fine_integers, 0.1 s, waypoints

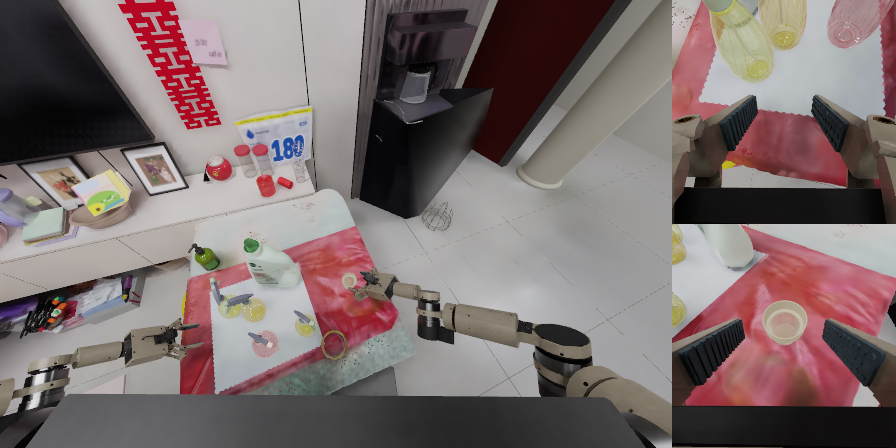R 510 -75 82, 41 57 -71, 81 -59 0, 75. L 317 464 89, 33 -47 -82, -86 -51 -5, 57. Base. Camera 173 0 896, 60 0 -80, 0 -100 0
51024,-7547,8241,-23310,-11930,-9679,7476,31672,46406,8895,23995,-14004,7899,5651,0,0,0

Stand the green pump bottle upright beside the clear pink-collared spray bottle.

51059,-7469,8175,-23343,-11894,-9676,7558,37864,49268,9720,25677,-11984,8581,5826,2,6,7
